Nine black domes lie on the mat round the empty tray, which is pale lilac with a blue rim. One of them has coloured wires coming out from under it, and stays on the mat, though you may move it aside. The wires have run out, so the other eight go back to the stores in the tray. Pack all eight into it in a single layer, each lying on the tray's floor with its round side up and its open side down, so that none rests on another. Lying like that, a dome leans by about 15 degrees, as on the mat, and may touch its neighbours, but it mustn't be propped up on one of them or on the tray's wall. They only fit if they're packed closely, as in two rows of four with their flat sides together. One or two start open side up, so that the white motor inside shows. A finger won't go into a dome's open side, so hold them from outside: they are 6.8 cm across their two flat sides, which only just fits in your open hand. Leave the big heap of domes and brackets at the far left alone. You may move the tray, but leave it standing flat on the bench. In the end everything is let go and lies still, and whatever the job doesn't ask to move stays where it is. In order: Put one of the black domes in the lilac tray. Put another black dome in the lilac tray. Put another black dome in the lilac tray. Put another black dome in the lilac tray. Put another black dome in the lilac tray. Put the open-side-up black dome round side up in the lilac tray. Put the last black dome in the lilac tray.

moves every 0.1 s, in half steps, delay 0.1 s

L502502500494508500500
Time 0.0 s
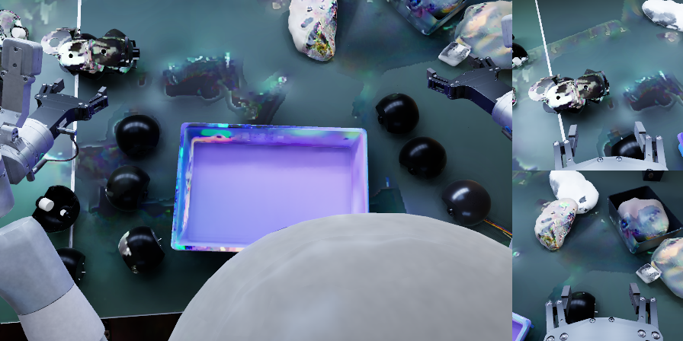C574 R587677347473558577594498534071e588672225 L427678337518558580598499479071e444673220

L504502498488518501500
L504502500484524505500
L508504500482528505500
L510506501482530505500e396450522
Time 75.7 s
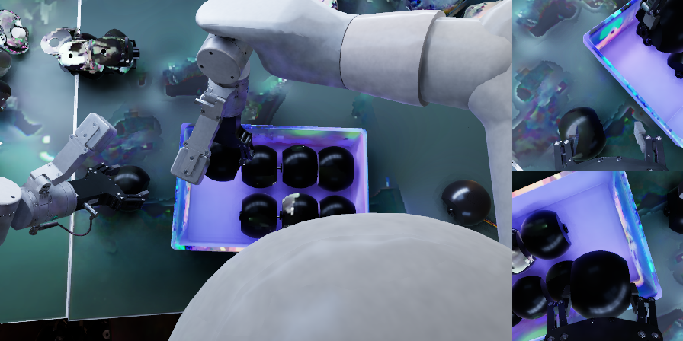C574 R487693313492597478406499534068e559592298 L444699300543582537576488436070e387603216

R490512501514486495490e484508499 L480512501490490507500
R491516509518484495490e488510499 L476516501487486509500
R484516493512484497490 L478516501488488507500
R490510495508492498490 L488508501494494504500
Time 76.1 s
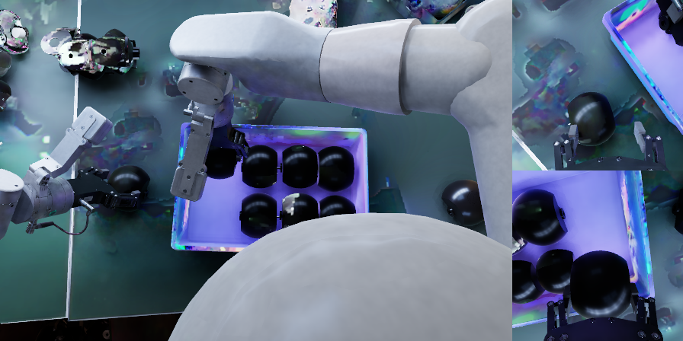C574 R485695314497599489403500522068e554592297 L439702300535588532582488445070e386603218

R496510498510492499490 L492508503494494504500
R500510504514488497490e502508502 L492512502490492505500
R498510502512486497490e502514502 L492512502492492505500
R494510496508490500490 L492510502492492503500
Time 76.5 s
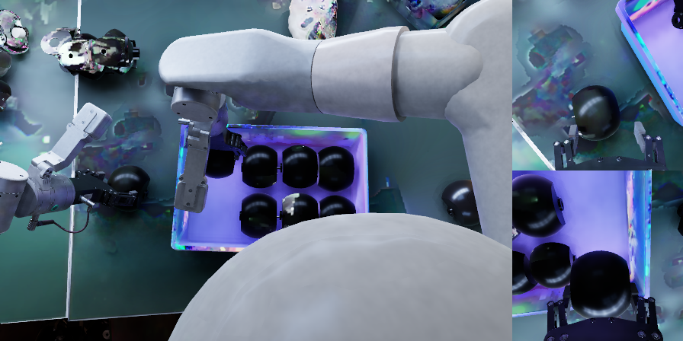C574 R484697315500600498401500514068e553592297 L438705300530591529586487450070e386603221

R498508498508494500490 L494508500494496502500
R500506500510492499490 L496508502494494504500
R500506502514488497490e504510502 L496510500490490505500
R498506500512488499490e508516504 L498510500490492503500
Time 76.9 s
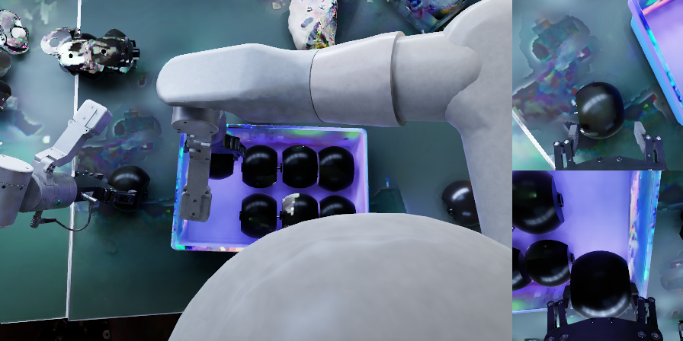C574 R484698315500600505400500507068e553593297 L437706300527593525589486456070e387604224

R498508492 L498506500e500512504
R500504498 L498502500e500510496
L496506494
L496504496
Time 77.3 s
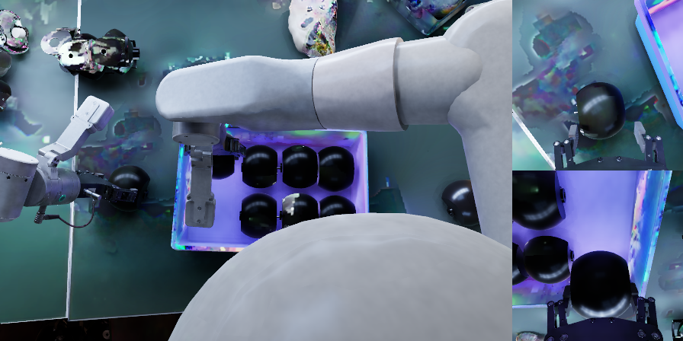C574 R484699314500600508400500503068e554595297 L437707301525594523590486458070e387605226

L496502498
hold
hold
hold
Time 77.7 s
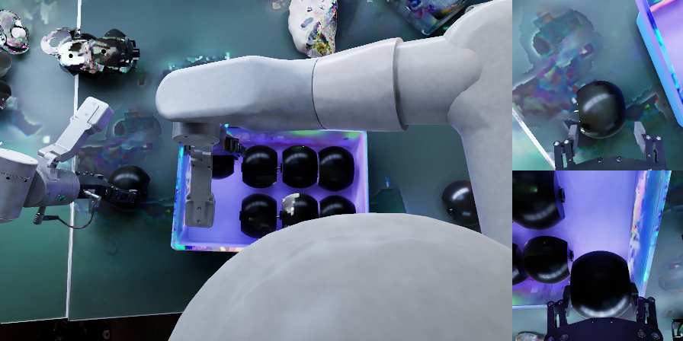C574 R484699314500600509400500504068e554595297 L436707300525594523590486458070e387605226

hold
R500512500 L500508500
R498522498 L498514498
R500540498 L500518498500500502500
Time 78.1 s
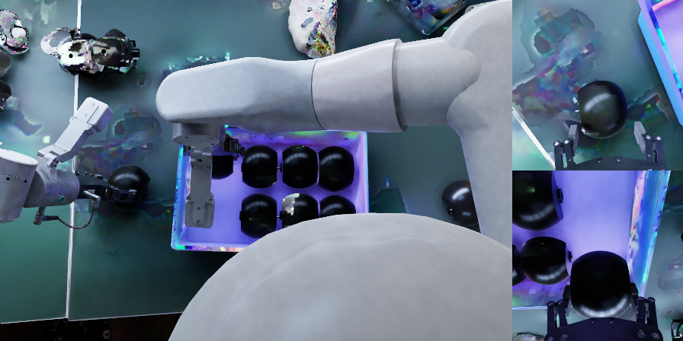C574 R483700314500600509400499504068e554596297 L436708300525594523590486459070e387605226

R502550498e500552502 L500520496
R504546496500502498490e504554502 L506526500
R502540492 L506532504
R502532498 L508524502
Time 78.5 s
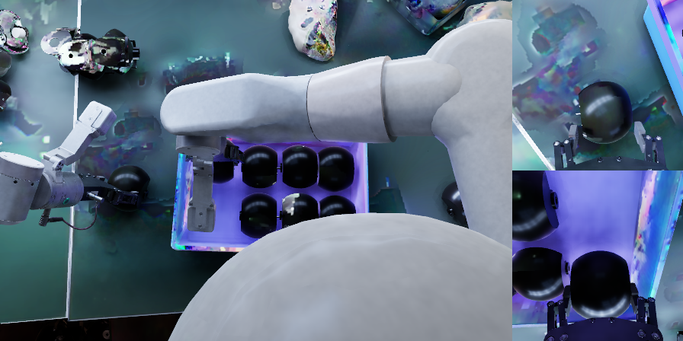C574 R483709314500600509400500504068e553604297 L436712301524594523590487459070e387606228

R500530498 L508512497
R502526498e504534498 L510506497
R502522498e506534498 L510506497
R502518494 L510510499
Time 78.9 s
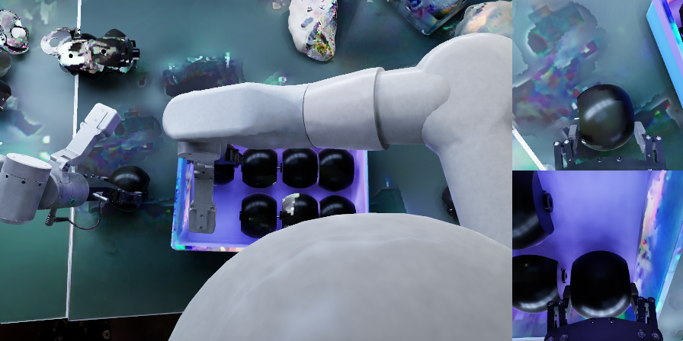C574 R483713315500599510400500504068e553608297 L437715301524594523590487459070e387607230

R502512498 L506512500
R502506500498500500514 L504514502504496506500
L504514500507494514500
L508510497505496516500
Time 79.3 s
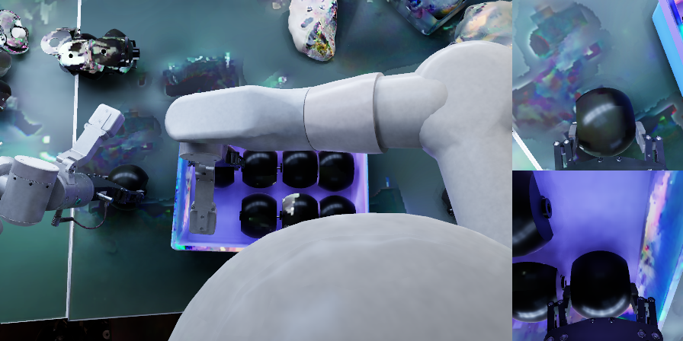C574 R483716314500600509400500504068e553611297 L437717302521594525591490460070e388608232

Re508516498 L510508497505496514500
R502496500e510514501 L510504497504498506460
R502494496 L508502493498500500460
R502484500 L506502494498500500460
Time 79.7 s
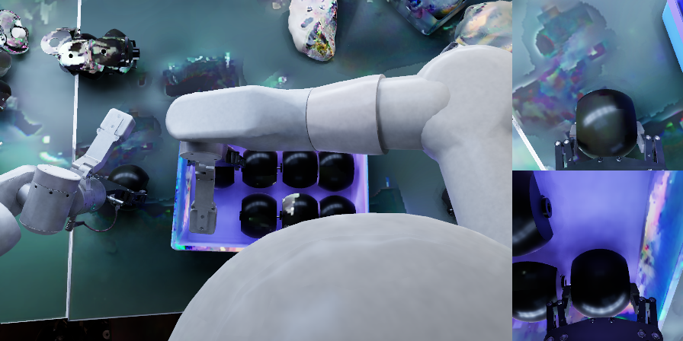C574 R483716314500600508400500504070e554612297 L437718302510595530593501463068e388610234

R502476502 L506502496498500500460
R502460504 L504498496498500498460
R500448504 L504494496
R518444507 L502484498
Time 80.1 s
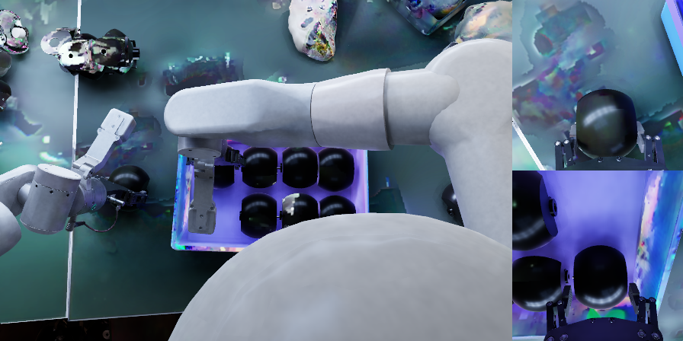C574 R483710313500600507400500504070e556610297 L438718302511595529593501463068e388610233

R536446506 L502476502
R556458509502502500500 L502466506
R566468508500502500500 L502460506
R572474508 L502460506
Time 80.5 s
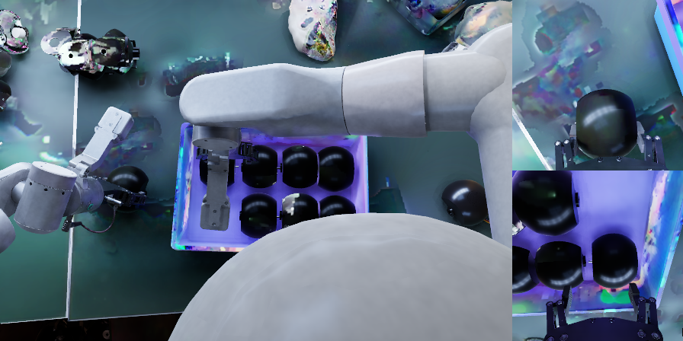C574 R491701313500600507400499505070e565603299 L438714301511595528593500463068e388608231

R574478509 L502464506
R576482509500502498500e559458494 L504466504502496502490
R576484509e557456491 L506466504
R547486511 L506478504
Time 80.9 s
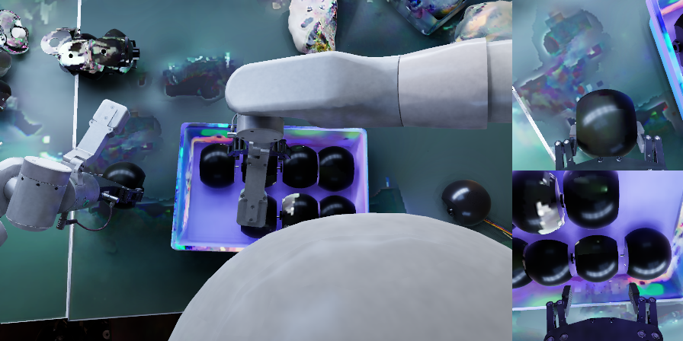C574 R506698313500600506400500506070e577597298 L438707301510596528593501465068e387606229

R548490507 L510480505502496500490
R562488504500500500500 L518474501500494500490
R576486507e561468482 L524468501500494500490
R546490507e531472488 L516478503
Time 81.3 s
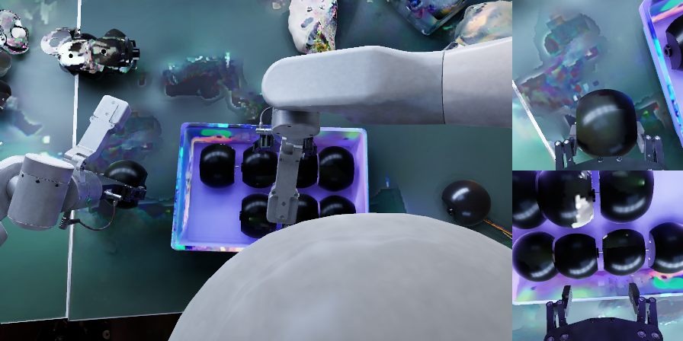C574 R517696314500600505400500506070e587593296 L441703300509596528595501468068e387606229

R546488507500502500500 L522480501502498500490
R562486504 L530478498500496500490
R578486509 L540472498500496498490
R546490507 L524480501
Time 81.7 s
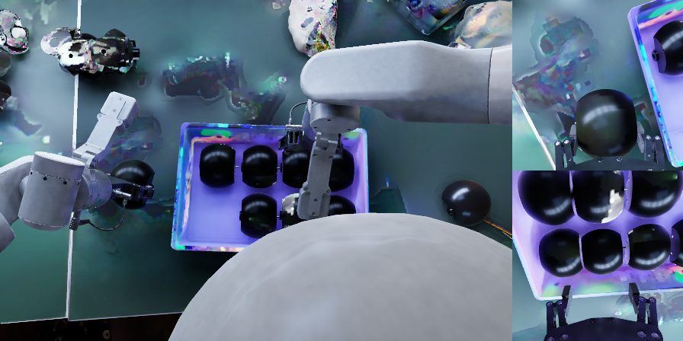C574 R528694314500600504400499507070e596589293 L445699299508596527596500471068e387606231

R546490507 L526488500502498500490e503514512
R562488504500500498500 L536492496500494502490e507518524
R576486507 L551496487498494500490
R546490507 L532496494
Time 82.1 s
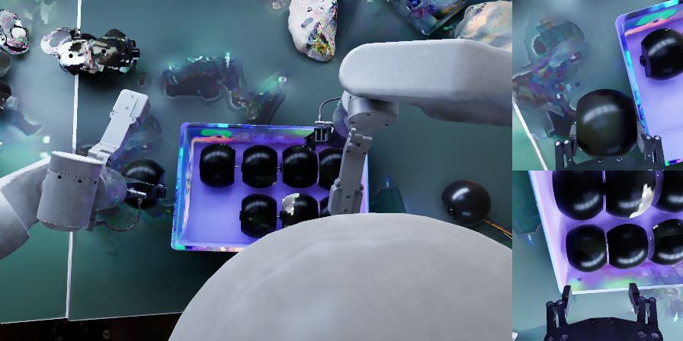C574 R539692315500600504400500508070e605587288 L452697298506596527597501475068e388608234

R546490505 L530496494500498498490
R564488504500500500500 L539498492500494500490
R576486507 L549498489498496500490
R546490507 L530498494
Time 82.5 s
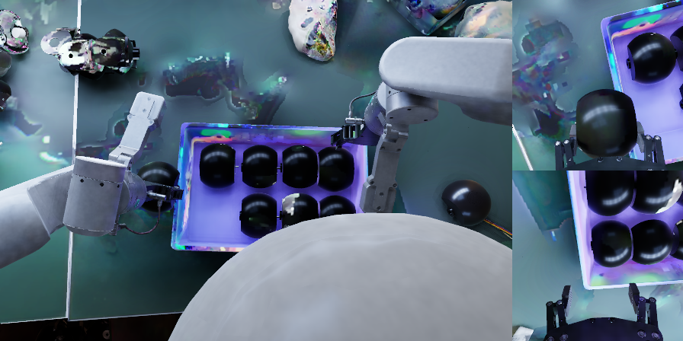C574 R550690315500600503400500508070e613586282 L459696297505596527598501479068e390610240

R546490505 L528498494500498500490
R564488504500500498500 L537498492500494500490
R576486505 L551500487498496498490
R548490507 L530500494
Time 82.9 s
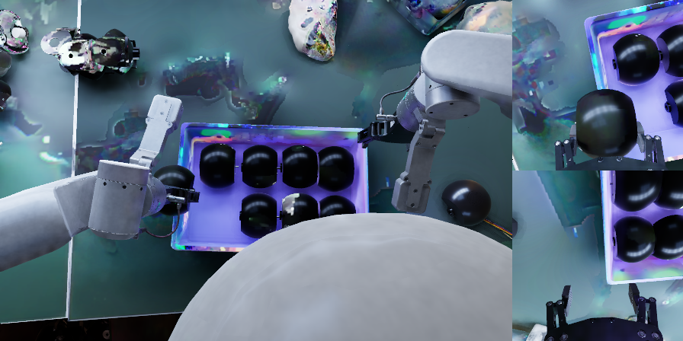C574 R561688315500600503400499509070e621586274 L465696295504596527598500482068e392613246

R548490505500502500500 L531498492500498500490
R564488504 L537498490500494502490
R578486509e543524447 L549500487498496500490
R550490507e526522468 L531500492
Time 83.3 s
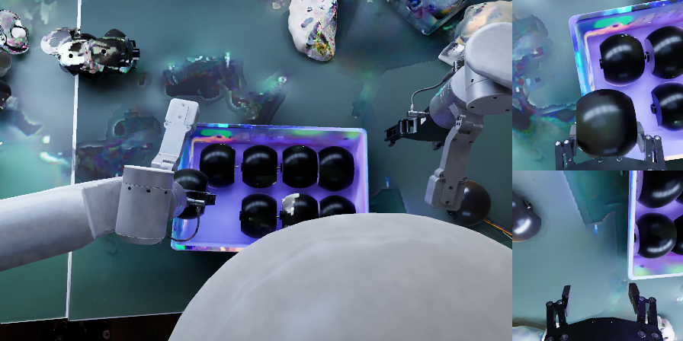C574 R570686315499600502400499509070e627586268 L471696294503596526599501485068e396615252

R548492505500504498500 L522500493498496498490e516492529
R564490504 L525502491498494500490e520490535
R572488508 L526500494500496502490
R550492507 L518500495
